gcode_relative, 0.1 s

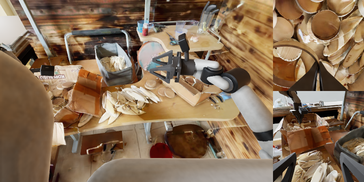R 474 -7 198, 22 97 -10, 98 -22 0, 69. L 431 452 78, -1 -13 -99, -93 -37 5, 3. Base. Camera 65 61 483, 70 -1 -71, 0 -100 1

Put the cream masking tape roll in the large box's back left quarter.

T2 G91 G1 X7.5 Y9.9 Z0.1 A-0.2 B-0.4 C4.0 S0.0
